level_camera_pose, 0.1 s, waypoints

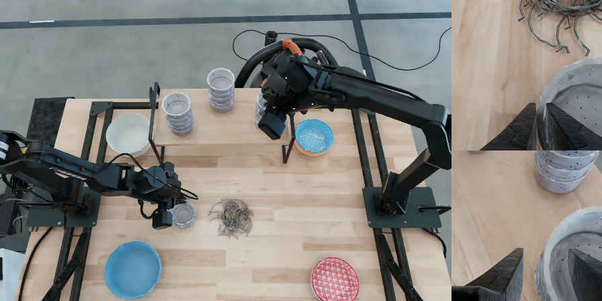R 93 753 489, -56 77 30, 46 -1 89, 27. L -146 964 308, 65 76 3, 4 0 -100, 6. Camera 1022, -2 90 44, 100 2 0
R523688372444577530546499589027 L463741327565576503504500400006

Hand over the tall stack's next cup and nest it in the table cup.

R523689372444577530546499589000 L463741327565576502503500400028
